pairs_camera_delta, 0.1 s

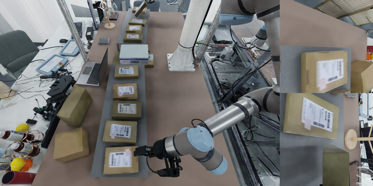R 73 -1110 1575, -68 36 63, -72 -46 -52, 36. L 9 291 604, -63 48 62, -78 -33 -54, 88. Camera 918, 0 -58 -81

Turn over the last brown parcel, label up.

R: position x=+2 y=+18 z=+24 rotation rx=+0.0 ry=+0.0 rz=-0.1 grip=+15 | L: position x=+0 y=+0 z=+0
